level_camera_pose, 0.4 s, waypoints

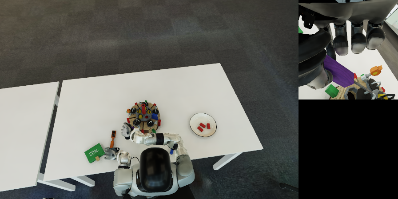R -132 953 405, 20 88 42, 92 -2 -40, 16, tips -11 -82 133, -12 -111 133, 2 -82 86, 16 -84 82, 28 -86 76. L -271 1110 358, -11 72 68, -99 -16 1, 17, tips 16 82 133, 14 112 132, 17 82 84, 30 83 78, 44 87 71. Camera 1121, -2 83 56, 100 2 0
R467738351520588542592498460016t500500500i500500500m500500500r500500500l500500500 L432777340489572568401484501017t500500500i500500500m500500500r500500500l500500500

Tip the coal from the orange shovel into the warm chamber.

R481731345524588540586499450000 L433769341500565576402484514000
